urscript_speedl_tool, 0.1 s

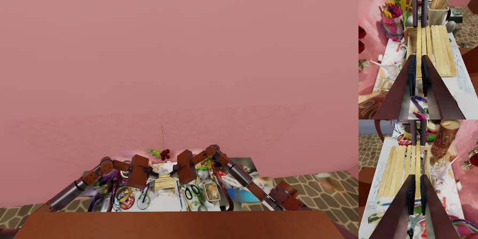R -35 724 331, -67 74 -6, -10 0 100, 7. L -131 726 323, 74 67 7, 10 -1 -99, 7. Base. Camera 871, 0 66 75, 100 -1 0

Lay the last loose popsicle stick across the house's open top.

speedl(in_tool([-0.006, 0.004, 0.010, 0.02, -0.01, 0.01]), a=5) # right
rq_move(247) # right
speedl(in_tool([-0.013, -0.004, 0.009, 0.00, 0.00, 0.00]), a=5) # left
rq_move(248) # left
set_base([0.000, 0.000, 0.00])
